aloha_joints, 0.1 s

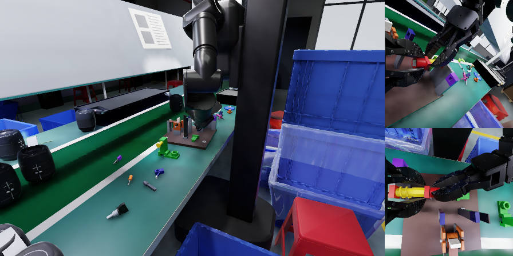R joints 1 -38 64 -133 54 65 79, 120 -65 114, -18 25 -95, 98 12 -16, 31. L joints 23 44 -53 -102 -46 -10 13, 110 -20 105, 42 -83 -37, -74 -8 -66, 26. Camera -341 1039 533, 40 -83 -38, -90 -43 0
[0.395, 0.777, -0.924, -1.789, -0.805, -0.183, 0.220, 0.25, 0.012, -0.660, 1.118, -2.327, 0.950, 1.133, 1.371, 0.30]

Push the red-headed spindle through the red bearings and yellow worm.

[0.391, 0.769, -0.927, -1.786, -0.806, -0.181, 0.216, 0.00, 0.012, -0.660, 1.118, -2.327, 0.950, 1.133, 1.371, 0.25]
